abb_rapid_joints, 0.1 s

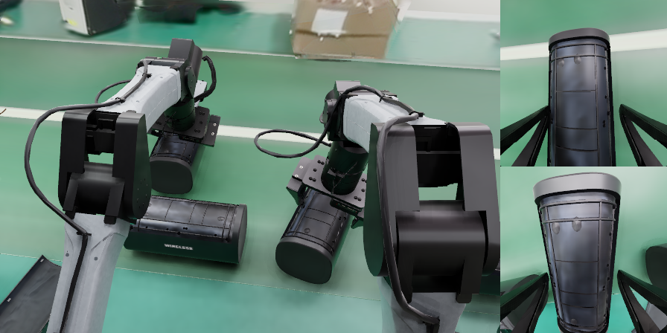R joints 9 115 92 -54 -4 26, 430 -104 82, 21 10 -97, -28 -95 -16, 98. L joints -1 145 135 -50 -9 3, 607 198 79, 49 15 -86, 2 -99 -16, 98. Camera -138 -52 647, 76 11 -64, 14 -99 0
T_ROB_R: MoveAbsJ [8.8,115.3,92.3,-53.9,-3.9,26.3], vmax, fine, tool0;
T_ROB_R: g_MoveTo 97.8;
T_ROB_L: MoveAbsJ [-0.6,145.2,135.0,-50.3,-8.8,3.0], vmax, fine, tool0;
T_ROB_L: g_MoveTo 98.2;

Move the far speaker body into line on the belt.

T_ROB_R: MoveAbsJ [8.9,115.5,92.6,-54.6,-4.0,26.4], vmax, fine, tool0;
T_ROB_R: g_MoveTo 98.2;
T_ROB_L: MoveAbsJ [-0.4,145.0,135.0,-50.4,-9.0,3.2], vmax, fine, tool0;
